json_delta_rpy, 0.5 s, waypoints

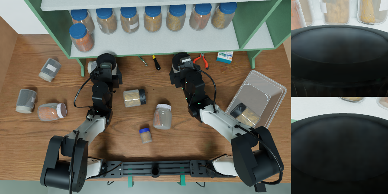R 432 -121 194, 93 12 -34, 18 -97 17, 84. L 423 209 213, 99 4 -15, 3 -100 -6, 83. Camera 22 34 916, 35 1 -94, -1 -100 -2

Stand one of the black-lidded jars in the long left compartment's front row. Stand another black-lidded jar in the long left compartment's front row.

{"right": {"position": {"x": 10.9, "y": 8.6, "z": 75.6}, "rotation": {"roll": 10.1, "pitch": -6.3, "yaw": -7.9}, "grip": 0.74}, "left": {"position": {"x": 10.0, "y": 2.2, "z": 55.2}, "rotation": {"roll": -2.3, "pitch": -6.3, "yaw": 4.2}, "grip": 0.74}}
